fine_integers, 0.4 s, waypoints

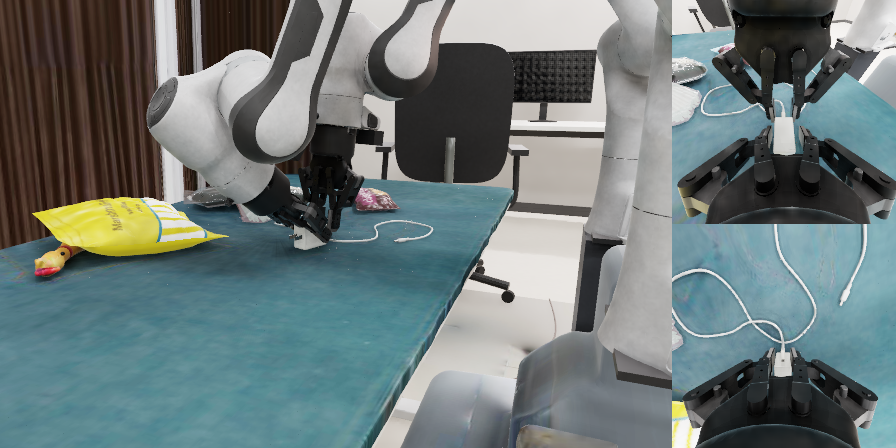R 481 21 40, 5 11 -99, -94 34 -1, 25. L 490 57 27, -29 -71 -64, -93 37 1, 42. Camera 124 833 244, 37 -90 -23, -92 -39 0
48092,2141,4041,-17467,24839,1007,2512,49016,5675,2699,13195,-19304,6085,4244

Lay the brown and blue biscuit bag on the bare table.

47592,1286,6563,-17482,24807,1226,8191,50365,9358,5737,13439,-19262,6179,5046
